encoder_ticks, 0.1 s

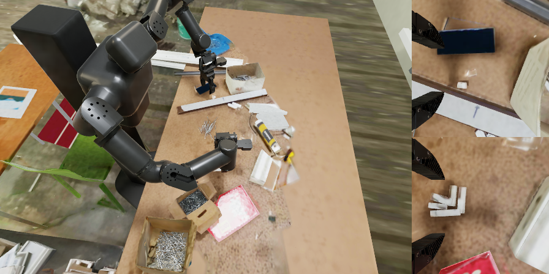R joints -54 -15 67 -67 -126 61 -74, 413 -25 64, 1 1 -100, 30 -95 -1, 96. L joints -41 99 -86 -113 149 14 41, 208 467 71, 0 0 -100, 74 -67 0, 80. Camera 448 -538 1126, -13 52 -85, 97 24 0
1430,1880,2809,1291,615,2737,1211,96,1578,3173,1073,761,3738,2205,2511,80

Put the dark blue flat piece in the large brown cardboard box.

1398,1895,2866,1320,610,2714,1252,96,1633,3183,1105,794,3736,2220,2471,80
